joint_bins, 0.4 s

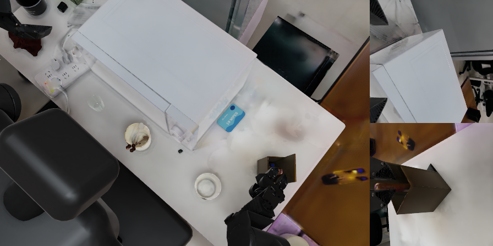R joints 62 -114 -16 -127 70 19 42, 442 -290 121, 67 0 -75, 3 100 2, 16. L joints 43 30 82 -150 40 68 -62, 264 426 348, 73 -34 -60, -41 -91 2, 108. Camera 165 -182 1124, 18 19 -97, 72 -69 0

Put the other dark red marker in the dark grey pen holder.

132 126 126 129 129 131 129 74 128 128 128 128 128 128 128 255
